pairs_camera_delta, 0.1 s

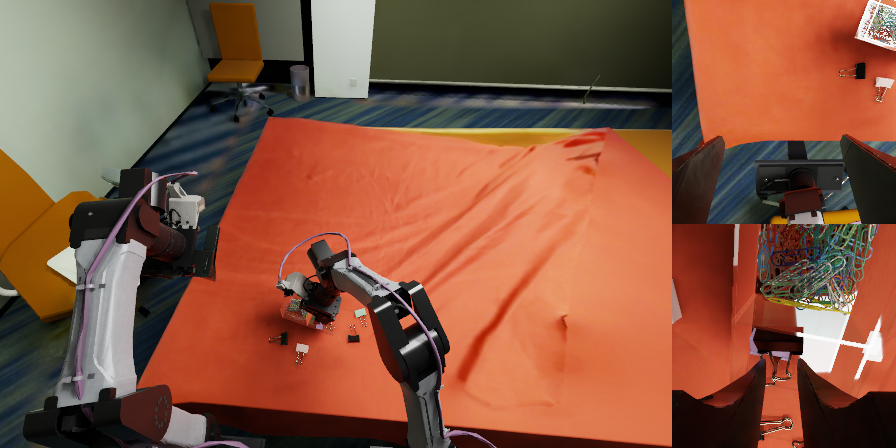R -34 263 853, -37 65 66, 19 -64 74, 23. L -299 102 630, 3 29 96, 100 4 -4, 87. Camera 823, 1 -70 -72

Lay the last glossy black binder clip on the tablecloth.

R: position x=+2 y=+4 z=+2 rotation rx=-0.1 ry=+0.7 rz=-0.1 grip=-1 | L: position x=+0 y=+0 z=+0 rotation rx=+0.1 ry=+0.0 rz=+0.0
